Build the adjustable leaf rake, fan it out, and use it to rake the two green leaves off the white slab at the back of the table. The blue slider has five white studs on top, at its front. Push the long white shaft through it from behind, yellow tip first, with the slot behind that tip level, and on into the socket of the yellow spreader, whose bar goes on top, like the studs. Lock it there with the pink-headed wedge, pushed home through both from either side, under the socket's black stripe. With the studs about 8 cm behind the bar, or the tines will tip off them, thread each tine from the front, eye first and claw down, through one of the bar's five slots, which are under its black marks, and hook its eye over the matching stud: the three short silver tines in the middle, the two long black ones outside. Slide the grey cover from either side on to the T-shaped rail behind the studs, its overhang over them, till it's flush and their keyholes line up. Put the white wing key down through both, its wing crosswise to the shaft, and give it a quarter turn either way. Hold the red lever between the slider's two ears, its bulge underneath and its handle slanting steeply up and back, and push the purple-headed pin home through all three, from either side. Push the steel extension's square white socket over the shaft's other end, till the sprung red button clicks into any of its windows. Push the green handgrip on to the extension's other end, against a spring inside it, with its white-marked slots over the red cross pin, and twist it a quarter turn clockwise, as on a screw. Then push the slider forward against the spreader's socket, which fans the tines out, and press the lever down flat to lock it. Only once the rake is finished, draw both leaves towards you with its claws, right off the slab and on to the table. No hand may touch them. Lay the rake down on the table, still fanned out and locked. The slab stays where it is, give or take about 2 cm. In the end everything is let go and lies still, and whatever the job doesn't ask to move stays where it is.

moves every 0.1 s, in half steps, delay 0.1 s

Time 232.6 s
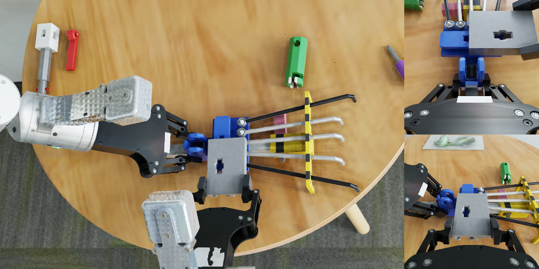C566 R457666293503550587400501503047e525619196 L446674305566575498503500600024e364592244

R501500512 L502502496
R501500514 L502502496
R501500514 L502502496
R501500514 L502502496
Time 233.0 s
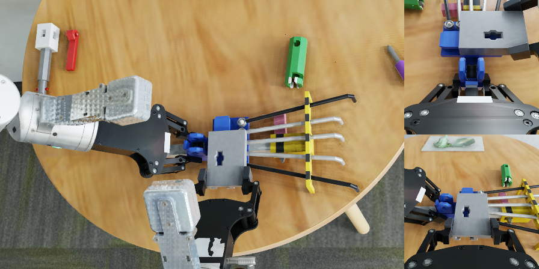C566 R458666296503549587400501503047e524619196 L446674305566575498504500600024e364592244

R502500516e490504497 L502502496
R501500514e488506497 L502502496
R501502512 L502502496
R501502514 L502502496
